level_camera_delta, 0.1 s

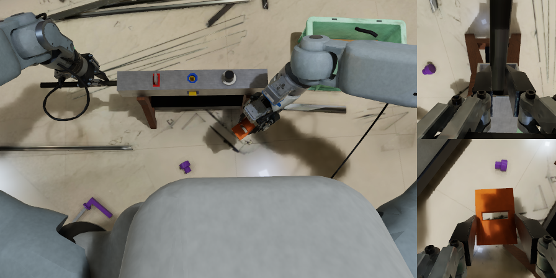R 105 909 183, -40 86 -31, -60 1 80, 41. L -298 919 316, 25 97 1, -3 0 100, 14. Camera 1196, 0 99 16, 100 0 0

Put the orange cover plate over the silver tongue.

R453475535501516500459 L500498502500500500486
